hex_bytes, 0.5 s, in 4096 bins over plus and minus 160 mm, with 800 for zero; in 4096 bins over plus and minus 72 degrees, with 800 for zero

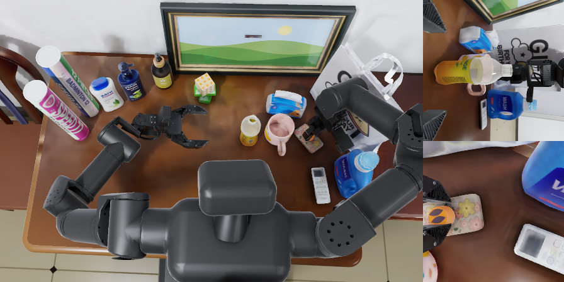R 369 1313 423, 0 100 0, -89 0 -46, 33. L -1 1209 419, 96 26 5, 5 0 -100, 102. Camera 1352, 0 96 29, 100 0 0

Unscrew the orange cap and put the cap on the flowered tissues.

80E8027818007F97FF7A87F98017FC8008008000ED
